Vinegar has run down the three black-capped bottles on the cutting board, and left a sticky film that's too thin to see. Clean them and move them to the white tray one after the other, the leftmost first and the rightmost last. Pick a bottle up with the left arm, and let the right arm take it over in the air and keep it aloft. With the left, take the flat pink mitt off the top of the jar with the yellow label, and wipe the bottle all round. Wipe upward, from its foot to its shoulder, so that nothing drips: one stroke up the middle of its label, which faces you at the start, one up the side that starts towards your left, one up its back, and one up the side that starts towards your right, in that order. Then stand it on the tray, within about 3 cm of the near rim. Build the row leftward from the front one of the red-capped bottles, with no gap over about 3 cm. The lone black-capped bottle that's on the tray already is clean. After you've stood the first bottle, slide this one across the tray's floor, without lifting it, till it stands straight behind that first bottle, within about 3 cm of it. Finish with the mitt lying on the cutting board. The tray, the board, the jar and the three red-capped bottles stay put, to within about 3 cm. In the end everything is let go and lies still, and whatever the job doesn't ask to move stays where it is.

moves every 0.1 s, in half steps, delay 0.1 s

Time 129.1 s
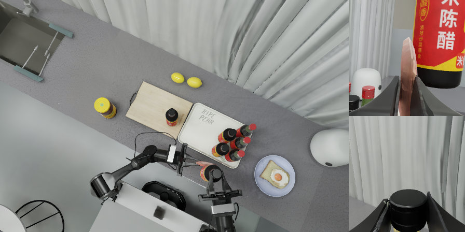C578 R535719246487495599599502513031 L530775254593467483482498402010

R487500500505492506490 L499408519487492462491
R487498500507492505490 L498404522488492459491
R487498500508492507490 L502404521488492459491
R487498500506492508490 L502416521488494464491
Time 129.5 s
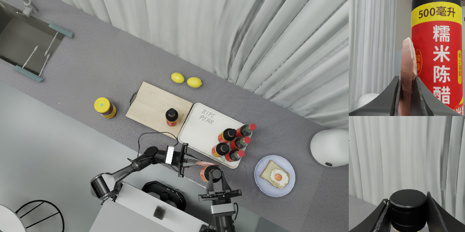C578 R536721246488495599599501512031 L530761254586452486486505401010

R486498503506492508490 L502420526488494464491
R486500503506492508490 L503422532488494464491
R488498504506494508490 L504438554485494472491
R491496505504494507490 L503458578484496479491
